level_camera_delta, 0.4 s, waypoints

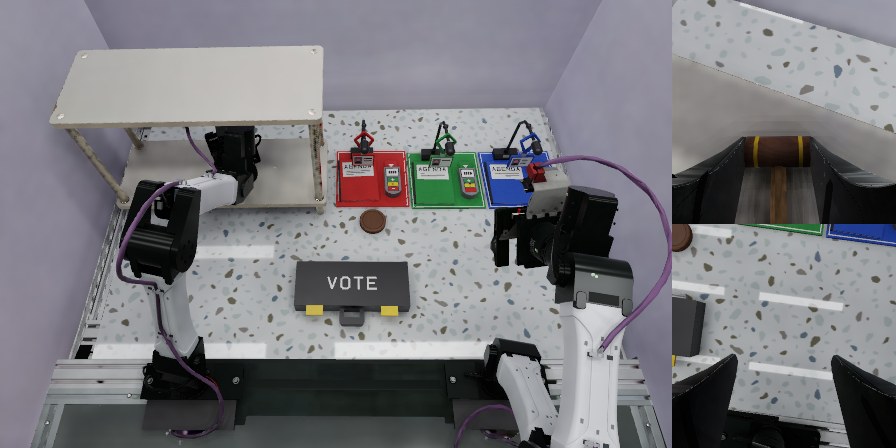R 307 724 373, -10 68 73, 99 0 13, 75. L -274 872 710, -36 38 85, 92 1 39, 52. Camera 964, -2 87 50, 100 2 0

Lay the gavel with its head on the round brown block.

R500500500500500500501 L508475483499502500459
